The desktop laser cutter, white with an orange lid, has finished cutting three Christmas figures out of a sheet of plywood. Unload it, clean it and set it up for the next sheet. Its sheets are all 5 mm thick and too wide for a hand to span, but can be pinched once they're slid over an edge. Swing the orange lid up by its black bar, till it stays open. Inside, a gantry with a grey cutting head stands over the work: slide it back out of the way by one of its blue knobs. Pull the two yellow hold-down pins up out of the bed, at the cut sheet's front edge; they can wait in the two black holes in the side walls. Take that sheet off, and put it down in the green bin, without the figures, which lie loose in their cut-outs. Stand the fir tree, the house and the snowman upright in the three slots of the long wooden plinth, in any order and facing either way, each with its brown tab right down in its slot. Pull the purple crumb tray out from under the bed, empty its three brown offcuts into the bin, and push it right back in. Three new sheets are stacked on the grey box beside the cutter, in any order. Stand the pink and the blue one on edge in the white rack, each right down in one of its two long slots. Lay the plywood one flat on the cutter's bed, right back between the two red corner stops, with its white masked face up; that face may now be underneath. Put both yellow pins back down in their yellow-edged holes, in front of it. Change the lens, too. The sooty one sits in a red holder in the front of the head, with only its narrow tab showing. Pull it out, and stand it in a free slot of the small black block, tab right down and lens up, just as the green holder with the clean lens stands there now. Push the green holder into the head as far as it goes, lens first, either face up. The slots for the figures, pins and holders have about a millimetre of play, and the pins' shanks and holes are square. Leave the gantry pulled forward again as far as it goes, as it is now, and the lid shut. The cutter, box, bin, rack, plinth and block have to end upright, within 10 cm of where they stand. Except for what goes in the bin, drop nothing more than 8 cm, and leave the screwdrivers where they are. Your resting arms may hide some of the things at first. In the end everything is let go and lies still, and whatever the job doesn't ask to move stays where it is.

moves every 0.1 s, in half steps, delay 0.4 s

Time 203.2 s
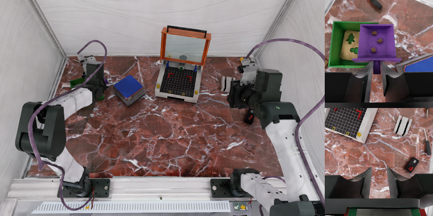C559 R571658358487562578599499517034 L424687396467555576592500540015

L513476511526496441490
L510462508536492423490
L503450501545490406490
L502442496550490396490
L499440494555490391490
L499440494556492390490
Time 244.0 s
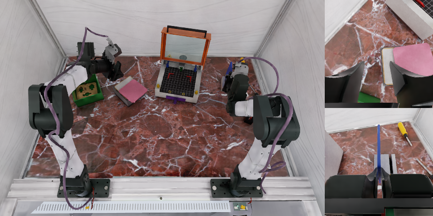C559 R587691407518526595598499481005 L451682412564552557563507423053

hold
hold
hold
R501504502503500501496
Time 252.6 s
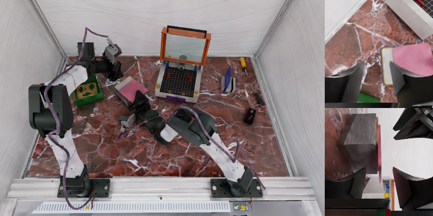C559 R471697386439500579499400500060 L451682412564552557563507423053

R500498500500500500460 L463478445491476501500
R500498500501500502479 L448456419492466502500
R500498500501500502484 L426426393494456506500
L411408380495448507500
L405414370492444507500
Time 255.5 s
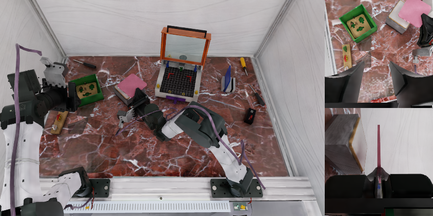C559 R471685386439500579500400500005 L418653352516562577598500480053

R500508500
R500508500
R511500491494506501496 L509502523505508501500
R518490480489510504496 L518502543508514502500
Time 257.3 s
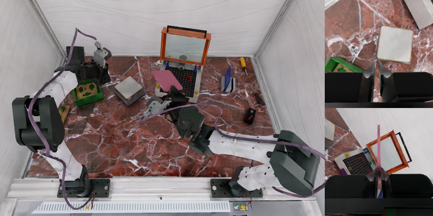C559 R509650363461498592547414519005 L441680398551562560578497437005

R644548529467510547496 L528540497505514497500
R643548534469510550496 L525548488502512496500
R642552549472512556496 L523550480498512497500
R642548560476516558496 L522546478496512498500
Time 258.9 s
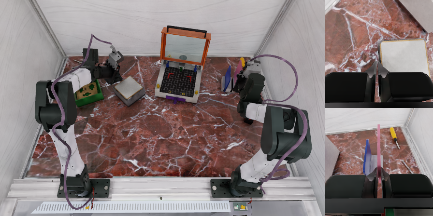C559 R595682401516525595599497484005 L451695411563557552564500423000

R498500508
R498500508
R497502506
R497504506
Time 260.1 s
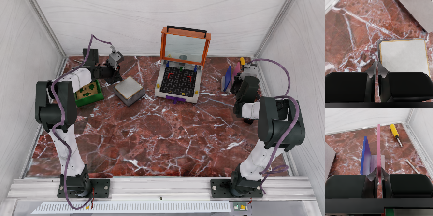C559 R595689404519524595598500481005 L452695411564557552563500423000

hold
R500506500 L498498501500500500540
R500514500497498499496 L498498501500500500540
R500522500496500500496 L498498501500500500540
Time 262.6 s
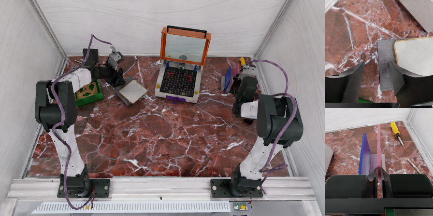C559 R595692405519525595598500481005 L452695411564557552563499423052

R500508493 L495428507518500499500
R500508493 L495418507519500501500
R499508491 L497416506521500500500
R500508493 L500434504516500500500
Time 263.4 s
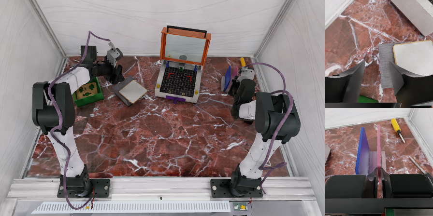C559 R595696406519525595598500481005 L452688412564554555563504423051

R500506496 L498476501507500500500
R500506496 L498478501
R501506497 L499480503
R501506497 L498490501
R499506498
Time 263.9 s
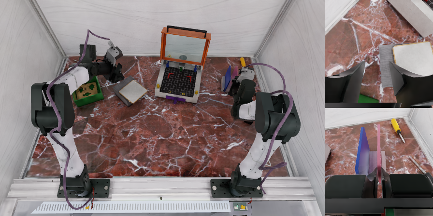C559 R595696405519525595598500481005 L452686412564554556563505423051

R501506497 L500504500
R499506498 L501504502
R501506497 L500506500
R499506498 L500506500
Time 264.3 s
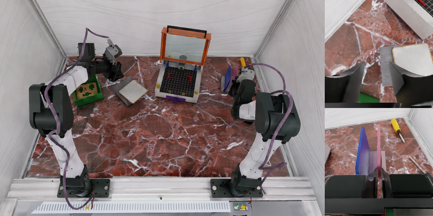C559 R595696405519525595598500481005 L452683412564552557563507423051

R501506497 L500506500
R499506498 L499506498
R501506497 L499508498
R499506498 L499508498
R501504497 L499506498
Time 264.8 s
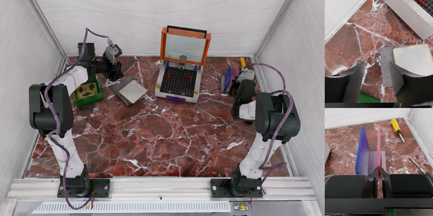C559 R595696405519525595598499481005 L452683412564552557563508423051

R499506498498500501524 L499508498
R501504497498500501524 L499508498
R499502498498500501521 L499506498
R501486506507500500500 L501506497
R496474493511498498500 L499506498
R490466476511498498500 L499506498
R484462449510496497500
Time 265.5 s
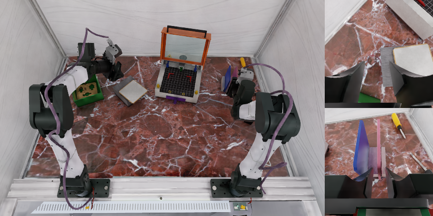C559 R595699404518529594598499481027 L452683412564551557563508423051

R481444437512494493500
R476420440513480479507
R471410447514468464507
R453404460515458450512
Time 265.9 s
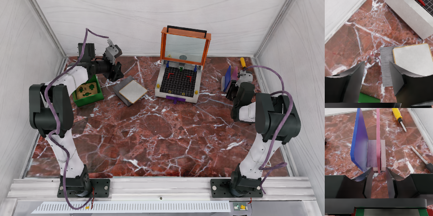C559 R594702400518532593598499481028 L452683412564552557563507423051

R438412465515454443508
R400430468519454438511
R371442469520454435507
R344458471524456437508
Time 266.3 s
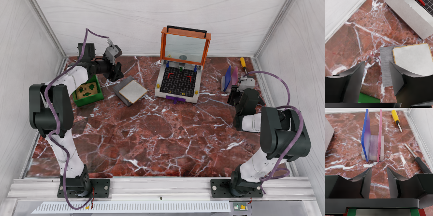C559 R592692389515527595599489488035 L452683412564552557563507423051

R341456475528462442505
R360456482532470451505
R378460486531476461500
R404470491526484469500
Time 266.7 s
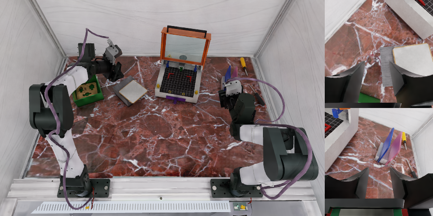C559 R575684383496520598592462512048 L452683412564552557563507423051

R416476491523486472500
R418474495523488475500
R415470497524486477500
R405466500525486476505
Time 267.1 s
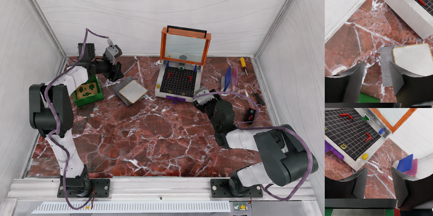C559 R549682378477515596575440527053 L452683412564552557563507423051

R399458506528484477505
R379456504533478474506
R364460501533474469500
R337468496536466463505
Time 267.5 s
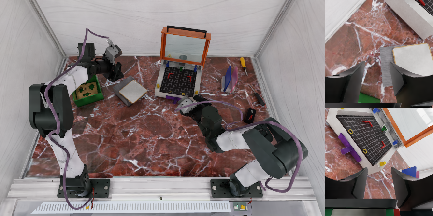C559 R536684374468515593560427533054 L452683412564552557563507423051

R319470492540460458500
R319474495546458459506
R324480496548456460500
R355492511550456466507
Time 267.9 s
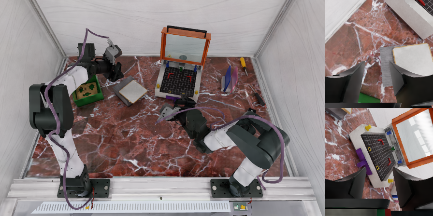C559 R517685372456514589541415534060 L452683412564552557563507423051

R381502519550456471500
R411514527545462478500
R429524530539468484500
R449518532527480495500
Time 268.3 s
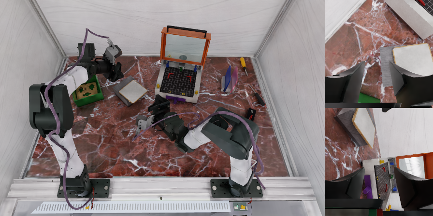C559 R490687370441513579512404525066 L452683412564552557563507423051

R463510531519490505500
R473488521513494511500
R478472513511496515500
R484464509511496515500
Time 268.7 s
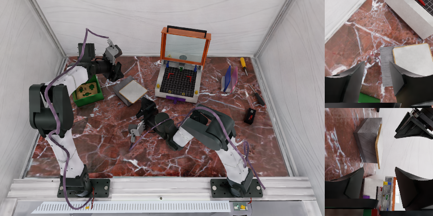C559 R478697373430514570491401511070 L452683412564552557563507423051

R485464511509496516500
R487466510508496514500
R487468510508498514500
R489474509507498512500
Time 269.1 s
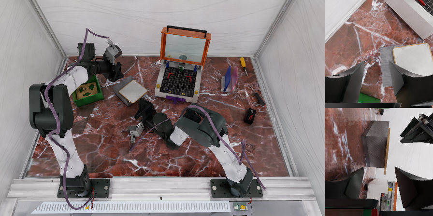C559 R476701375428514568488401508070 L452683412564552557563507423051

R493484504504500507500
R498496501
hold
hold
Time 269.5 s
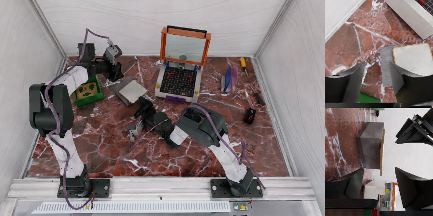C559 R475698376427509568492400505070 L452684412564552557563507423051

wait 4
R492506507
R486510513497500499500
R480514521496500498493
R478520522495500496493
R478524522495500496491
R480522521495498496495
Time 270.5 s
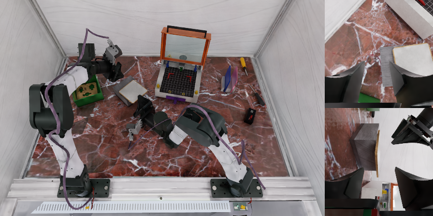C559 R473696377427506568495400503070 L452684412564552557563507423051

R486522515495498496500
R493520509495498496500
R497518502495498496500
R497518499495498496500
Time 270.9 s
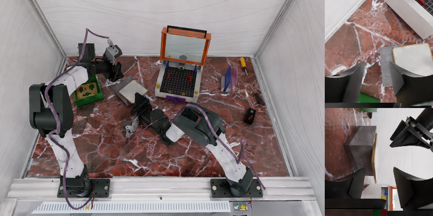C559 R470695380427504568496400502061 L452684412564552557563507423051

R497516499495498496500
R497516499495498496500
R497514499
R500512500
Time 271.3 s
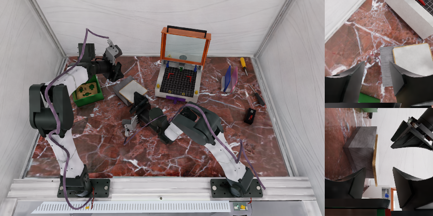C559 R469696382427504568496400502060 L451684412564552557563507423051

R500506500
hold
hold
hold
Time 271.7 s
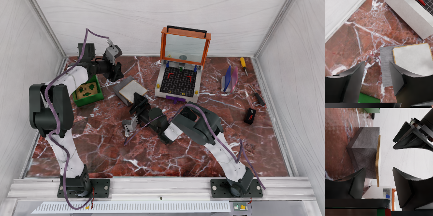C559 R469697381426506567495400503060 L451684412564552557563507423051

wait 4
R500498500500502500460 L493496488496492500500
R500496500501502502460 L485490474493482500500
R500496500501502502460 L471478438487468501500
R500498500500502500479 L462448411487458501500
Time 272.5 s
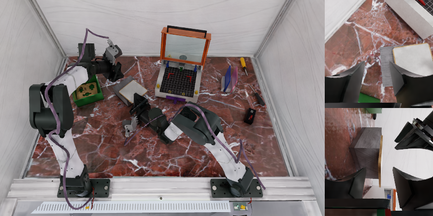C559 R469698381426507567494400504060 L451684412564552557563507423051

R500498500500502500484 L450408383489446502500
R502504499499500498495 L444390366492438502500
R503510498 L440398350489432502500
R502512499 L437416342486430499500
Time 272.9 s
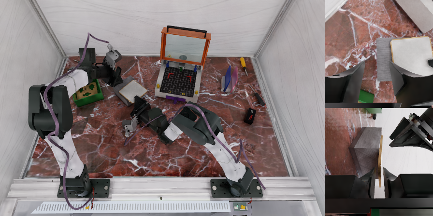C559 R468698381426507567494400504011 L449689405559558556568502427051

R502500496497500495496 L441432352485434497500
R502490496496500493496 L446444360486438496500
R502470496496500493496 L456456382488448495500
R502452496496500493496 L464466398491456496500
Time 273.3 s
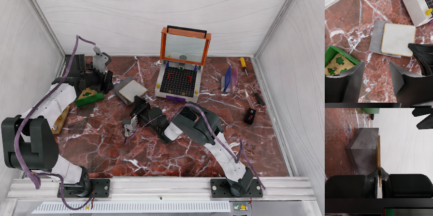C559 R468697382426505567496400503005 L441673385541560569585503447051

R502438496498500497496 L478474427495470496500
R504428495502500503496 L489480449497480495500
R504438495503500505496 L496490470498486497500
R506454494505500504496 L502496483498492497500
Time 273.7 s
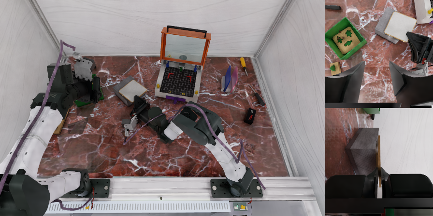C559 R468696382426508567494400505005 L433662366521561576596502472051

R506468494 L504496491499494498500
R507472496 L505494493
R507470496505500504496 L506492494
R507468496506500506496 L505492497
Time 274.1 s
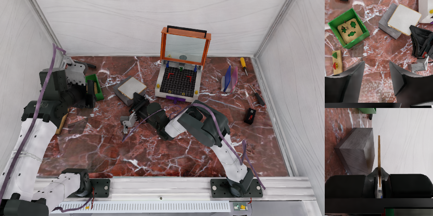C559 R468691382426509567493400506005 L431658359515561577598501480051

R505466497506500506496 L505492497
R502466499506500506496 L502492499
R500474500506500506496 L502494499
R500486500
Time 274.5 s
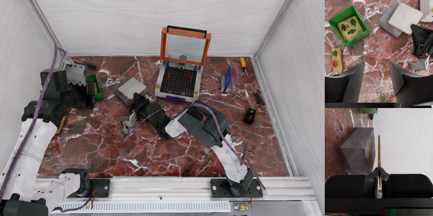C559 R468691382426511567492401507005 L431659358514563577598501481051

hold
hold
R500504500
R500506500
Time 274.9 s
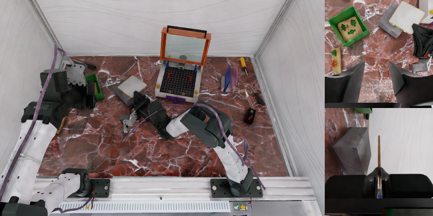C559 R469687382426508567494400505005 L431658358514562577598500483051

R500508500
R500508500
R500510500
R500510500
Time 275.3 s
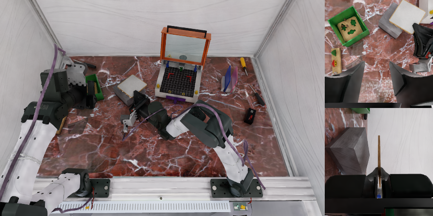C559 R469686382426506567495400504005 L431658357513562577598500483051

R500510500
R500510500
R515498505498512497496
R531488510497526495496
R562462515500546496496
R585436515501562497496
R619414514506582503496
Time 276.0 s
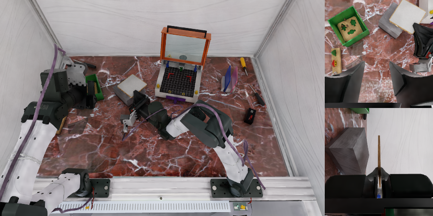C559 R469686382426506567496400504005 L431658357513562577598500483051

R648410515510596508496
R671446515509606507496
R683484516506608506496
R662522512504598507496
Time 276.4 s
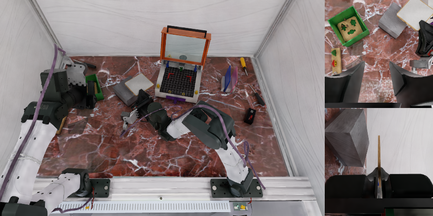C559 R477683384441508580494400505005 L431658357513562577598500483051

R640548509504588507496
R600582509502568503496
R566598510501552502496
R534578510502532503496
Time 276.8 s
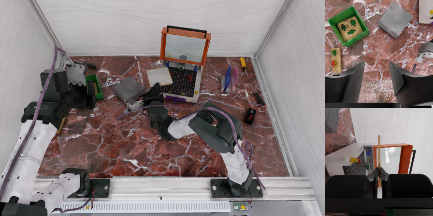C559 R497674386482501598499400501005 L431658357513562577598500483051

R512558509505518504496
R503542510505510504496
R499536510502506503496
R498526508
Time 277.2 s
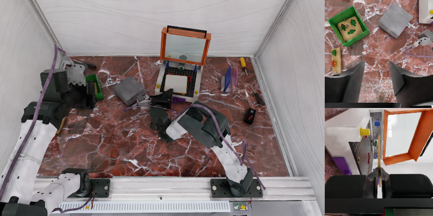C559 R512688387514501599498400501005 L431658357513562577598500483051

R500512507
R498502508
R498500508
R498502508
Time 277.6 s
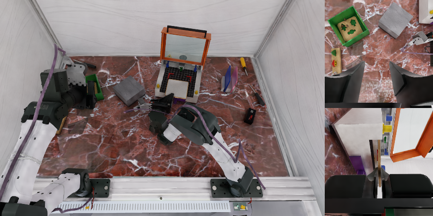C559 R513696387519500598499400500005 L431658357513562577598500483051

R496502509
R498504508
R499506505
R501508502
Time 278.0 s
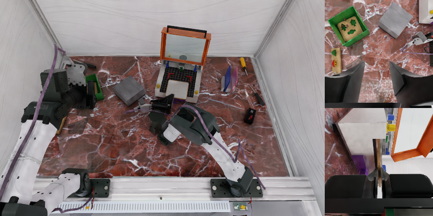C559 R513697387519500598499400500005 L431658357513562577598500483051

R500508500
R500506500
R500504500
hold
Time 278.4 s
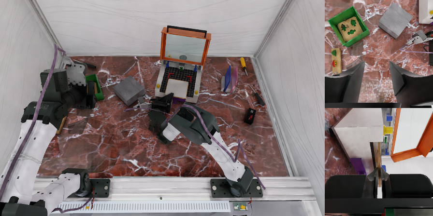C559 R512696388520499598500400499005 L431658358514562578598500483051

hold
hold
hold
hold
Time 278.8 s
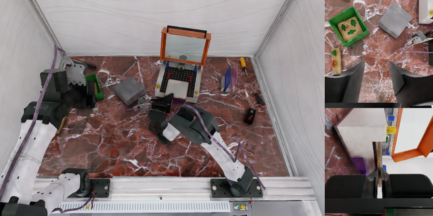C559 R513697388520500598500400500005 L431658358514562578598500483051

R500500500500500500526
R500498500500500500526
R500498500500500500523
hold
hold
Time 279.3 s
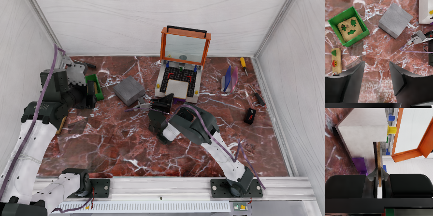C559 R513697388520500598499400500005 L431658358514562578598500483051

R502498499
R497496479
R493494456
R481496437498496501500
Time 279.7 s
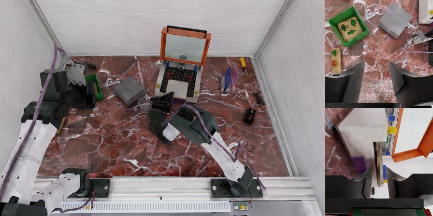C559 R513697388520500598499400500030 L431658358514562578598500483051

R473498426496488500500
R467496440480466509495
R474494460465448516495
R486490476444432528489
R487496482426422536492
R496510477411424543487
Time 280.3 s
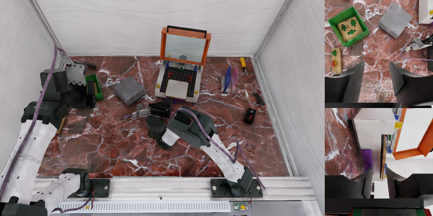C559 R510700381518503598496400504030 L431658358514562578598500483051

R499524466399430545492
R496528454393438551492
R492532442387442552500
R484518445388450559500
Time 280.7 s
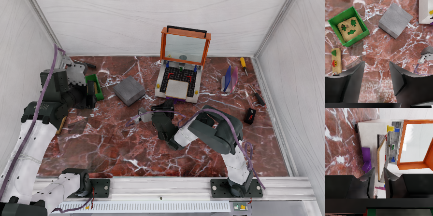C559 R510694378488524596505403525018 L431658358514562578598500483051

R477494449391458564500
R477480453398466567500
R478472455401470568500
R480488465414476559494
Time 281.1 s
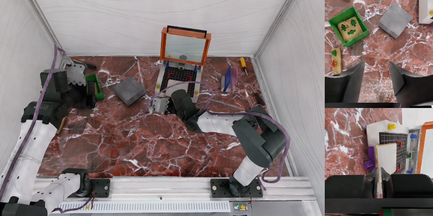C559 R515692379458554573517426565007 L431658358514562578598500483051

R482506473424478549494
R484528477446482534500
R483532487468486524500
R485536486481488516500
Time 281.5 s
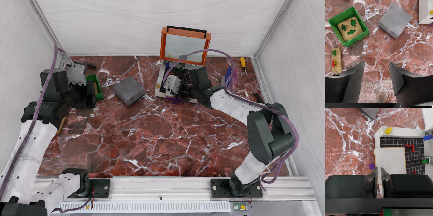C559 R516686381437561547526460588007 L431658358514562578598500483051

R486536488490490511500
R486522492496490509500
R487510494499492510500
R488502491501492509500
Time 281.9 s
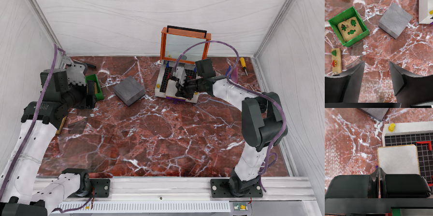C559 R517691383425560527528492596000 L431658358514562578598500483051

R489502490500492507500
R490504487498492508500
R490504487498492508500
R491506489497494506500
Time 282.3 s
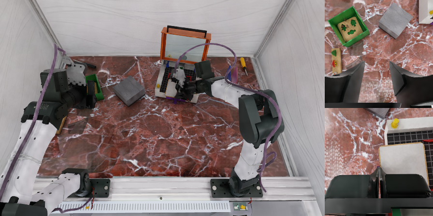C559 R517694383424560525527495596000 L431658358514562578598500483051

R494508490498496504500
R498508492
R499504494
hold
